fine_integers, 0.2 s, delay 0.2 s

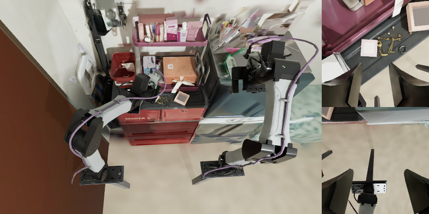R 271 -350 302, 47 -2 -88, -2 -100 1, 87. L 391 34 106, 62 -47 -63, -60 -80 0, 45. Camera -122 24 923, 47 -3 -88, -5 -100 1
27083,-34970,30211,30346,-335,7562,8700,39118,3430,10598,24736,-8273,11831,4483

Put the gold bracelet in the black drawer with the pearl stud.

27081,-34968,30213,30347,-335,7562,8700,40859,-223,7560,23726,-9398,12131,4448
